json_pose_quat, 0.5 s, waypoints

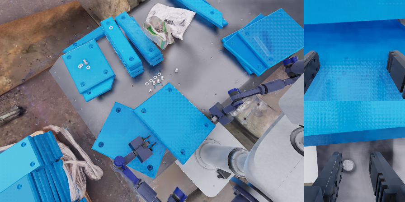R 129 -145 43, -2 31 -95, 100 -8 -4, 20. L 324 299 112, -8 -86 -51, -100 7 4, 54. Camera 326 287 1196, 18 -16 -97, -67 -74 -1
{"right": {"position": [0.129, -0.145, 0.043], "rotation": [0.120, -0.727, -0.669, -0.099], "gripper": 0.020}, "left": {"position": [0.324, 0.299, 0.112], "rotation": [0.372, 0.601, -0.629, 0.324], "gripper": 0.054}}

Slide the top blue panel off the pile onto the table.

{"right": {"position": [0.129, -0.141, 0.045], "rotation": [0.117, -0.727, -0.669, -0.097], "gripper": 0.021}, "left": {"position": [0.329, 0.301, 0.107], "rotation": [0.419, 0.577, -0.595, 0.371], "gripper": 0.051}}
